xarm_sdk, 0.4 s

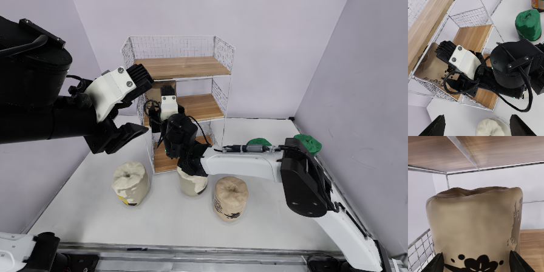R 389 145 310, 92 34 20, 37 -92 -11, 64. L 187 151 400, 76 -40 -51, -64 -57 -51, 65. Camera -87 6 590, 76 0 -66, 2 -100 2
right.set_servo_cartesian([388.6, 144.9, 309.6, -28.5, -76.9, -130.5])
right.set_gripper_position(573)
left.set_servo_cartesian([186.5, 150.6, 399.6, -134.8, -43.8, -82.9])
left.set_gripper_position(590)

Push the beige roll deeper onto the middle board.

right.set_servo_cartesian([387.6, 147.0, 305.4, -23.3, -78.0, -135.5])
right.set_gripper_position(578)
left.set_servo_cartesian([186.3, 150.2, 400.5, -134.7, -44.1, -83.2])
